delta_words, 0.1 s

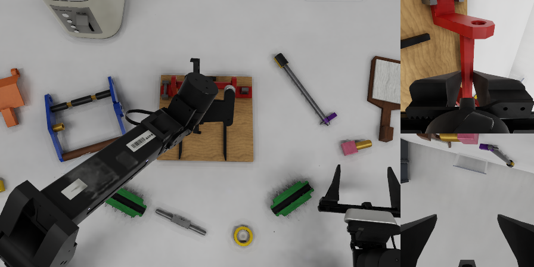R 328 635 78, 10 8 99, -97 23 8, 88. L 13 701 289, 26 69 68, 1 -70 71, 16. Camera 759, 0 97 24, 100 0 0

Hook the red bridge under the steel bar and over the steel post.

L left 1 down 2 tipaway 0 open 12
